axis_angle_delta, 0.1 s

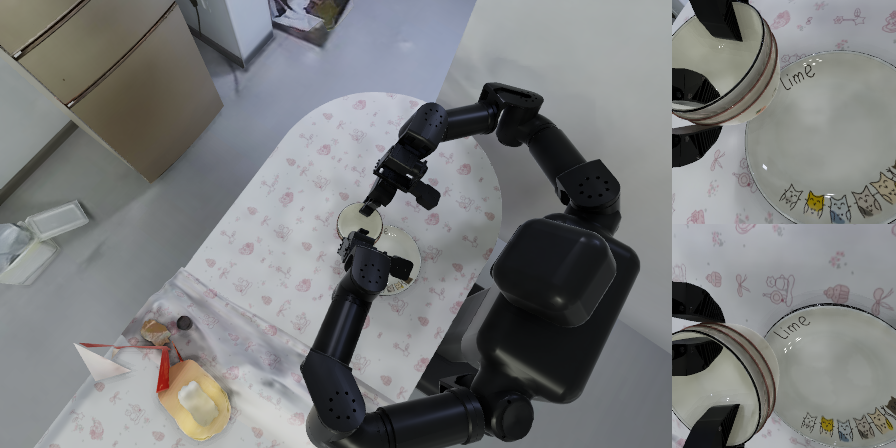R 434 -61 119, 21 33 -92, -17 94 30, 14. L 416 45 118, 30 -24 -92, -16 94 -30, 16. Camera 285 313 1278, 16 -24 -96, -84 -55 0

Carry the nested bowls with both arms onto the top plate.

right position: -3.4 0.7 0.0; rotation: 0.08 -0.78 -0.62 0.3; gripper: 0.0
left position: -3.5 0.8 0.2; rotation: 0.79 -0.60 -0.14 0.2; gripper: 0.0
